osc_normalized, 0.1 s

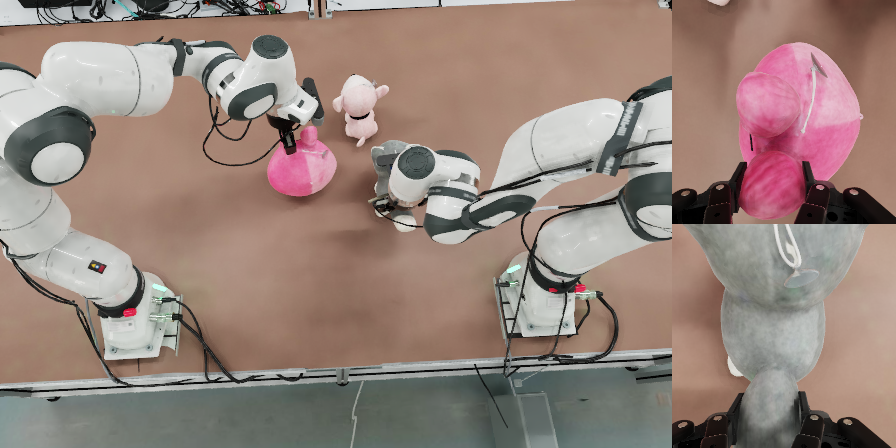R 184 -178 100, 18 -5 -98, 8 -99 6, 47. L 358 112 167, -1 1 -100, -97 -23 0, 50. Camera -313 6 1219, 38 -1 -92, -5 -100 -1

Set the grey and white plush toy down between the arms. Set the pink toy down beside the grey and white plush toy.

[0.002, 0.003, 0.002, 0.000, 0.000, 0.000, 0.84, 0.000, 0.000, 0.000, 0.000, 0.000, 0.000, 0.77]
